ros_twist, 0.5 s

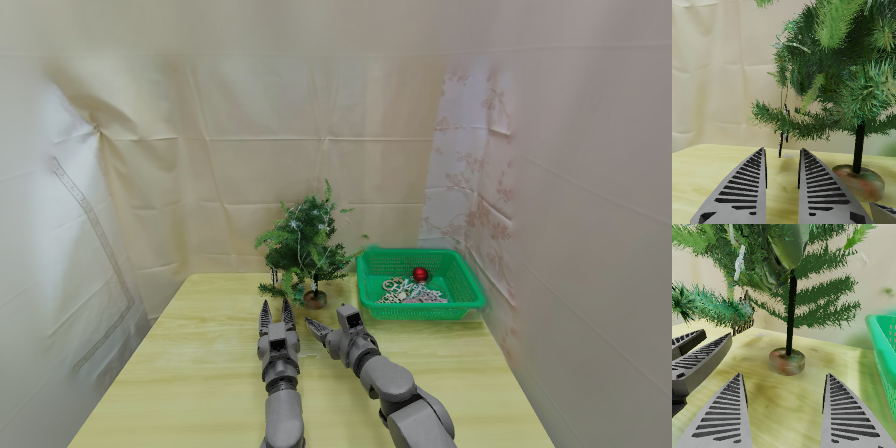R 589 59 50, 85 40 -35, 43 -90 0, 104. L 606 204 73, 97 24 0, 24 -97 -4, 44. Base. Camera 45 27 663, 87 0 -50, 0 -100 -1

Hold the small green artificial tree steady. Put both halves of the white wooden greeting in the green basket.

right_twist: {linear: {x: 0.024, y: 0.010, z: -0.003}, angular: {x: 0.00, y: -0.01, z: 0.00}}
right_gripper: {position: 0.104}
left_twist: {linear: {x: 0.034, y: 0.006, z: 0.007}, angular: {x: 0.01, y: -0.02, z: 0.00}}
left_gripper: {position: 0.045}
cmd_vel: {linear: {x: 0.000, y: 0.000}, angular: {z: 0.000}}
